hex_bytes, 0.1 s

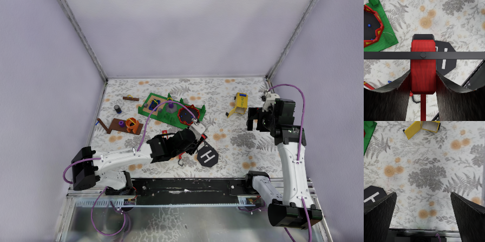R 332 716 411, -3 69 73, 100 1 3, 87. L 51 777 344, 62 55 56, 67 0 -74, 34. Camera 965, -2 86 51, 100 2 0

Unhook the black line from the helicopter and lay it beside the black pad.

8178207EB7FE81A8040417D585384F7F87FE804FFF
